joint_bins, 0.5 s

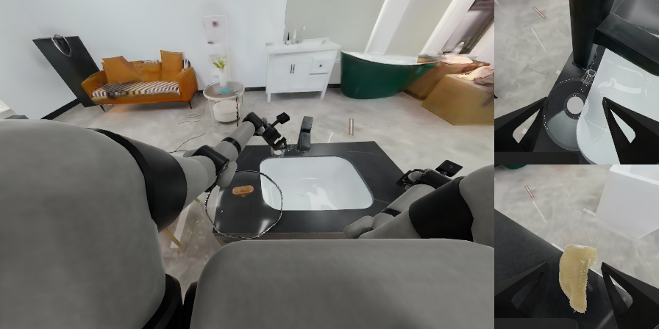R joints -2 -6 56 -106 -6 55 0, 422 -582 21, 40 -63 -67, -84 -54 0, 89. L joints -40 -5 -25 -53 -10 30 -51, 674 -69 78, 27 -63 -73, -92 -40 0, 89. Torso joints 589. Base. Camera 63 62 554, 70 4 -72, 1 -100 -5

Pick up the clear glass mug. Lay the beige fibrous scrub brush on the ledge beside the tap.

128 128 128 128 128 126 128 97 128 128 128 128 128 129 130 111 128 128 128 128
